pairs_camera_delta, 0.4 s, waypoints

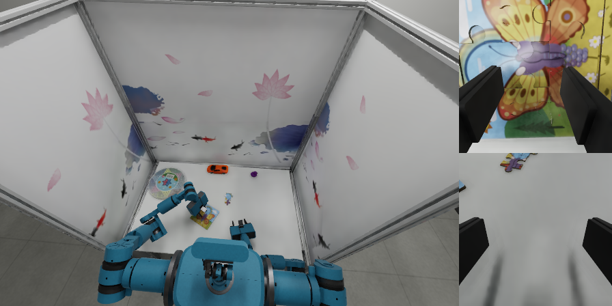R 62 457 1234, -14 -18 97, 99 -12 12, 72. L -187 415 1302, 19 74 65, -58 62 -53, 45. Camera 1294, 1 -65 -76

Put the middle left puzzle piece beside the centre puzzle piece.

R: position x=+0 y=+0 z=+0 | L: position x=+3 y=+4 z=+3 rotation rx=+0.0 ry=+0.0 rz=-0.2 grip=-1
